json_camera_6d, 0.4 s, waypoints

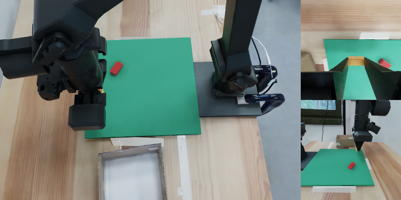R -111 -9 580, 4 39 92, -5 -92 39, 26. Camera 574, -1 -40 -92
{"arm": {"position": [-0.111, -0.009, 0.580], "rotation": [-0.998, 0.059, 0.016, -0.048, -0.921, 0.387], "gripper": 0.026}}

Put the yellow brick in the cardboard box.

{"arm": {"position": [-0.054, 0.096, 0.485], "rotation": [-0.999, 0.050, 0.018, -0.039, -0.918, 0.394], "gripper": 0.000}}
